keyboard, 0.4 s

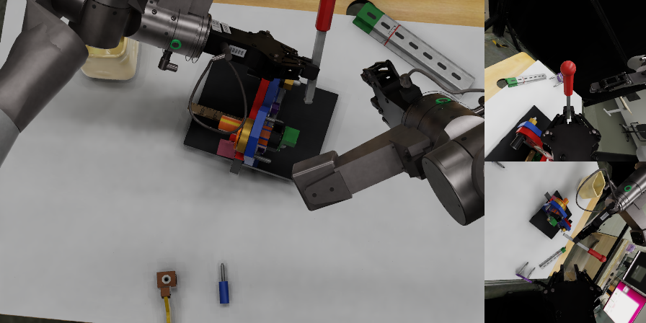R 153 824 257, -18 84 52, -41 -54 73, 25. L 83 883 300, 92 34 -19, 12 -72 -69, 8. Camera 1087, 0 98 20, 100 0 0

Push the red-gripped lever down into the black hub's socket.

R> a18 r12 w8 i6 q12 l10 L> x8
